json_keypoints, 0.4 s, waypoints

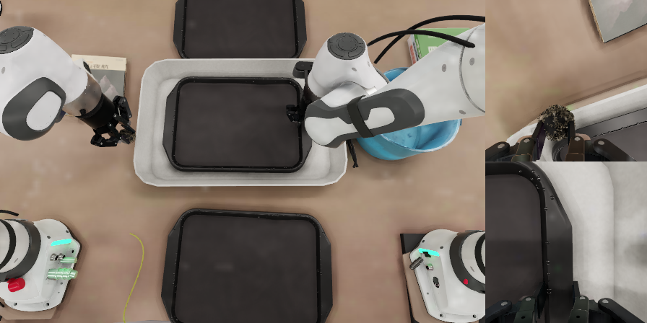R 370 -172 27, 0 1 -100, 1 -100 -1, 35. L 288 314 111, -7 -18 -98, 95 -32 -1, 29. Camera 1 3 860, 28 1 -96, 2 -100 0
{"right": {"points": [369.5, -173.6, 147.2, 369.4, -144.7, 27.6, 370.2, -199.4, 26.9]}, "left": {"points": [296.4, 335.0, 228.4, 311.0, 305.7, 110.4, 264.5, 321.6, 110.9]}}

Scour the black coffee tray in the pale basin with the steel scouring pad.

{"right": {"points": [366.8, -179.9, 141.2, 365.9, -170.0, 21.2, 366.4, -190.0, 21.2]}, "left": {"points": [302.0, 395.2, 202.4, 297.0, 364.9, 86.0, 279.0, 374.5, 86.0]}}
